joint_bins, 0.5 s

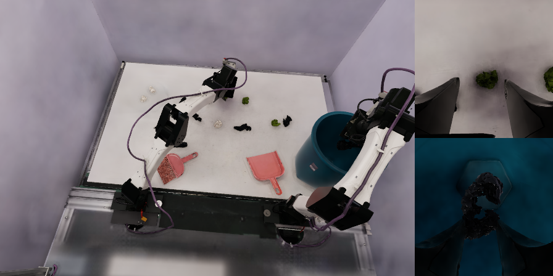R joints -32 76 94 -79 0 1, 220 -441 274, 40 -24 -88, -53 -85 -1, 37. L joints -34 150 135 -27 -18 -16, 574 -12 59, 76 -12 -64, -16 -99 0, 58. Camera -161 19 947, 46 3 -89, 8 -100 1

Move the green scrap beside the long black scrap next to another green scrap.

128 131 124 129 131 129 105 128 128 128 128 128 128 176
